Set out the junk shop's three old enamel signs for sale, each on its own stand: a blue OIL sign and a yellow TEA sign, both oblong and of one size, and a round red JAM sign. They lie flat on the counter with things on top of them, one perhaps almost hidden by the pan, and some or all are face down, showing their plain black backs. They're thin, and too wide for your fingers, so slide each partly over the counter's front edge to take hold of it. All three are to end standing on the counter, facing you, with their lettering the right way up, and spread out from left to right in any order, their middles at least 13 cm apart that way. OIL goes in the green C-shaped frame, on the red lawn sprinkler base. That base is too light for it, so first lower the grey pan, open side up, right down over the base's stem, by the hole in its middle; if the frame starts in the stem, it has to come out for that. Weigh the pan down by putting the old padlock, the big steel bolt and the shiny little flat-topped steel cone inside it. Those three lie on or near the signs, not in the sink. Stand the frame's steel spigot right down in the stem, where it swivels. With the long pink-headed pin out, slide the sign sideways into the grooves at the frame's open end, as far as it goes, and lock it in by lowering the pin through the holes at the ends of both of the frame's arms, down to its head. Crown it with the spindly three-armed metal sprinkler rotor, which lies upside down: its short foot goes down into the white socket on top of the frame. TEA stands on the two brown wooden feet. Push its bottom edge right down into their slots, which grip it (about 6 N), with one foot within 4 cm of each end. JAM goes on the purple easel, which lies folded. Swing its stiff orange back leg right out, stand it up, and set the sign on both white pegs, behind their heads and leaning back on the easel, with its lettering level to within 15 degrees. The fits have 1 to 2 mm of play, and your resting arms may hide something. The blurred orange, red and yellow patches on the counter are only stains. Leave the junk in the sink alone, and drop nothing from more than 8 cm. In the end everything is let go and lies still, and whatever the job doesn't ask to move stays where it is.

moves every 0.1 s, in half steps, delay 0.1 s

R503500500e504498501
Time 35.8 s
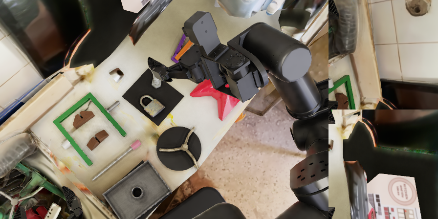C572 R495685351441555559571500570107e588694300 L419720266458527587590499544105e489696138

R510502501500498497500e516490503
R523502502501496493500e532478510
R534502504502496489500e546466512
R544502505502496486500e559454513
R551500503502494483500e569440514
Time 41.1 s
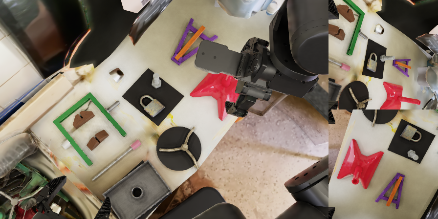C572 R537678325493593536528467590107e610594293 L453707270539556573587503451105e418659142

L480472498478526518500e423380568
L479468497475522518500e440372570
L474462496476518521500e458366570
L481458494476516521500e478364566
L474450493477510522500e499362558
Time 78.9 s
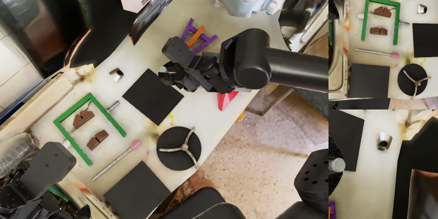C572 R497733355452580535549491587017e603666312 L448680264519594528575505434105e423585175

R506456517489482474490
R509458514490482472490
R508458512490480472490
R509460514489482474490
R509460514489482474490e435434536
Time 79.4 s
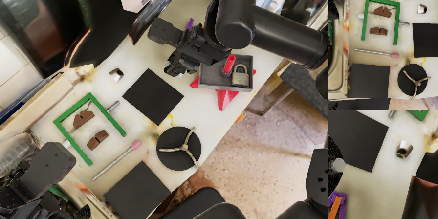C572 R502726356472595515528493596017e586656322 L448680264519594528575505434105e423585175

R509462511490480472490e442402534
R515462513491480471490
R519464515491480468490
R511476512496490480490
R502486510503498494490
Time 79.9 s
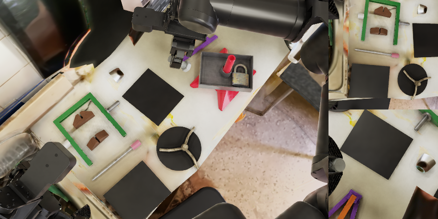C572 R504720356491600503513498599017e575642327 L448680264519594528575505434105e423585175

R502494507
R500496503
R500496503
R499496504
R497496503
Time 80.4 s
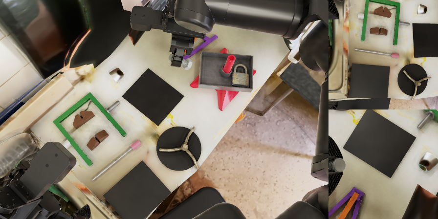C572 R505719357491600504514497599017e573640327 L448680264519594528575505434105e423585175

hold
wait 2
R503500500501498499490e503496500
R510506501e506490500
R523514502501496496490e513482498
R538520505502496491490e520474496
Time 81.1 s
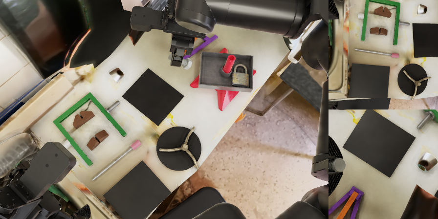C572 R506720357492600505512496599017e575638327 L448680264519594528575505434105e423585175

R550524502502496491490e524468495
R560528503501498493490e531466493
R572532501500500492490e535466491
R576534496497502492490e536468490
R575534492495504493490e535472488
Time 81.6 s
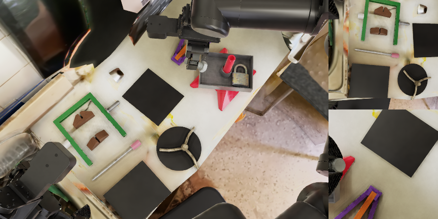C572 R522728356498600504510497599017e582630325 L448680264519594528575505434105e423585175

R570532488496508496490e535476488
R560528487494508497490e532480489
R549522490496506499490e524486492
R531512493e514492494
R515506495e506496497
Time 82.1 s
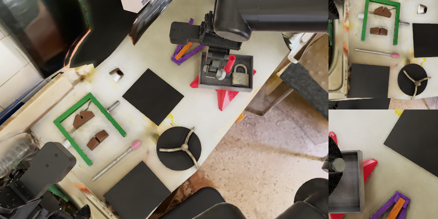C572 R533733354499600501515499599017e588627323 L448680264519594528575505434105e423585175

R504502498
hold
hold
hold
R501514499
R501524499
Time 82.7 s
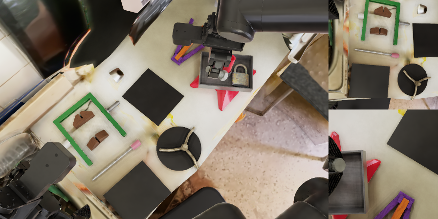C572 R532735354498600501515499599017e588627323 L448680264519594528575505434105e423585175

R501528499
R503526500
R503526500
R503528500
R503528500
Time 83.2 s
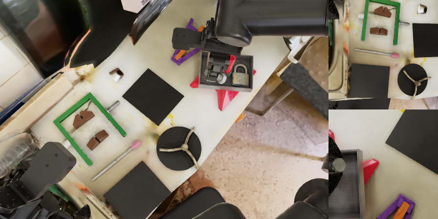C572 R532741354498600501515500599017e587629324 L448680264519594528575505434105e423585175

R503518500500500497514
R503508500500500497509
R500502500499500499507
hold
hold
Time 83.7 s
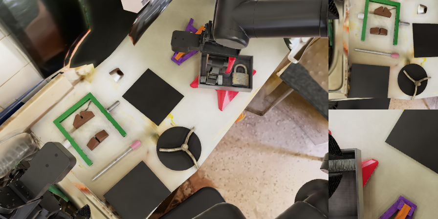C572 R532742354499600500515500599023e586629324 L448680264519594528575505434105e423585175

hold
R501470501
R501440501
R496432504501500501537
R494440503501500501537
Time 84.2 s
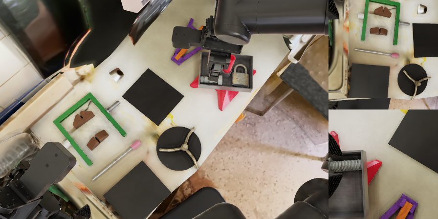C572 R533734354500600500515500599030e587627323 L448680264519594528575505434105e423585175

R496466499501500501530
R496488499501500501513
R500500497499500501505
hold
hold
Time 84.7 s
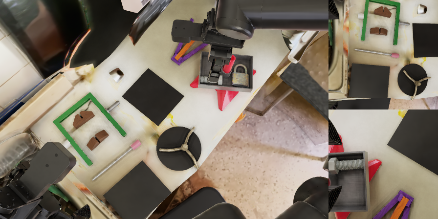C572 R533730354500600500515500599058e588625322 L448680264519594528575505434105e423585175

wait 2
R494502500e499500501
R473510503503498506500e493504505
R445522504508494512500e486510506
R418534504509494519500e481518509
R397540501510496525500e474524511
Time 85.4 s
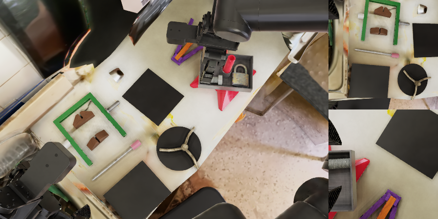C572 R520735355488599506512495599058e585628324 L448680264519594528575505434105e423585175

R378542500511498529500e468530514
R365542497513502533500e464538513
R359540491513508536500e462544512
R361534490512514538500e462550512
R368528491510520539500e462554509
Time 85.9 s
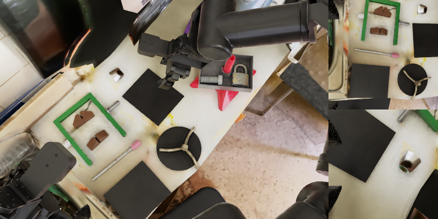C572 R488742355462590519520488597058e578636326 L448680264519594528575505434105e423585175

R382524493507528536500e463556505
R404522496506534532500e463560502
R422520500503538530500e466560499
R445522501498540526500e471558496
R465524503498540520500e476554494
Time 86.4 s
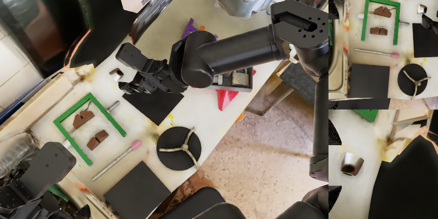C572 R465746357447575540553493585058e570649327 L448680264519594528575505434105e423585175

R480524504498538514500e477548493
R492524500496532510500e483540492
R499520501496524507500e490530493
R500514500497514506500e493518496
R499506499e496508499
